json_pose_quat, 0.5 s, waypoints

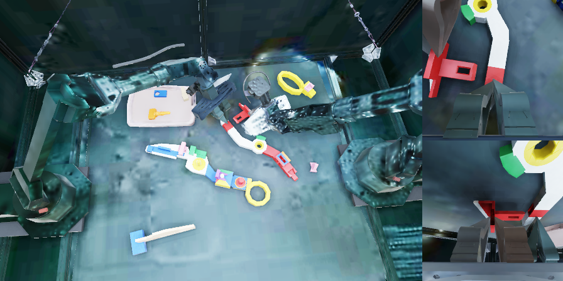R 212 -128 42, 55 32 -77, -52 86 -1, 6. L 203 -45 26, -41 -35 -84, -65 76 0, 0. Camera -168 27 795, 37 -3 -93, -9 -100 -1
{"right": {"position": [0.212, -0.128, 0.042], "rotation": [0.328, -0.255, 0.905, 0.086], "gripper": 0.006}, "left": {"position": [0.203, -0.045, 0.026], "rotation": [0.264, 0.330, -0.901, 0.097], "gripper": 0.000}}

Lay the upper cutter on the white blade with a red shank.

{"right": {"position": [0.211, -0.128, 0.033], "rotation": [0.327, -0.253, 0.907, 0.084], "gripper": 0.000}, "left": {"position": [0.207, -0.040, 0.018], "rotation": [0.260, 0.335, -0.901, 0.091]}}
